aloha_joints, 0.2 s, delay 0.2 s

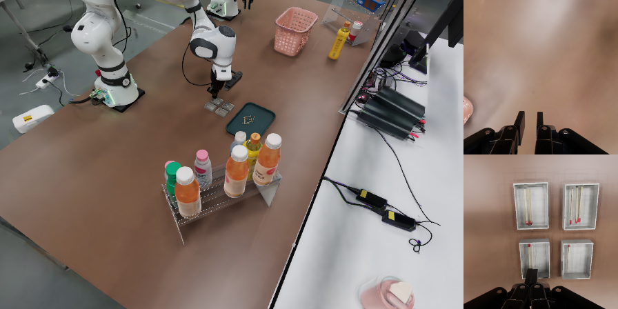R joints 20 17 8 -140 3 149 29, 383 -294 31, -16 1 -99, -6 -100 0, 1. L joints -58 -9 4 -129 0 125 2, 320 124 292, 4 -7 -100, -80 -60 1, 18. Camera 888 -1139 884, -24 54 -81, 87 49 6
[-1.011, -0.158, 0.077, -2.259, 0.001, 2.175, 0.033, 0.21, 0.349, 0.303, 0.145, -2.445, 0.061, 2.605, 0.510, 0.01]

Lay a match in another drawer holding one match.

[-1.011, -0.158, 0.077, -2.259, 0.001, 2.175, 0.033, 0.20, 0.349, 0.289, 0.143, -2.451, 0.058, 2.599, 0.510, 0.00]
